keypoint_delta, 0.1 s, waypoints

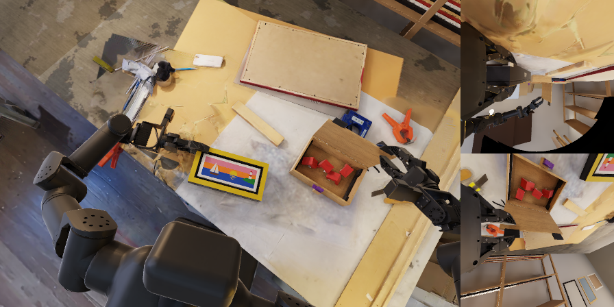R 498 722 224, -7 61 79, 28 -75 60, 32. L -80 897 279, 97 14 -21, 14 -99 -3, 57. Camera 957, 1 96 29, 100 -1 0

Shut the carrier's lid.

R495497489498503496496512493 L500499499494542502505461500
